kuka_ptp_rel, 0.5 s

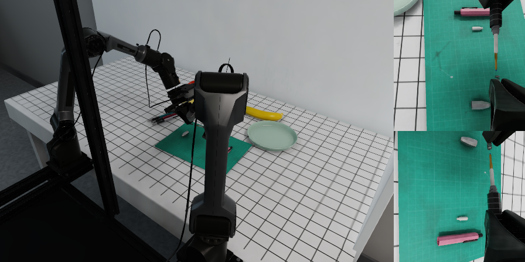R joints 32 97 -58 17 21 -81, 340 -48 102, 36 42 -83, 90 6 42, 13. L joints -21 109 -75 -36 53 91, 343 59 89, -1 -55 -84, -100 1 0, 5. Camera -351 -530 668, 64 51 -56, 63 -78 1

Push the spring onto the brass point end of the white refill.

R: PTP_REL {A1 0.61, A2 0.28, A3 -0.57, A4 -1.10, A5 0.16, A6 1.62}
R: GRIP(0.0)
L: GRIP(0.0)
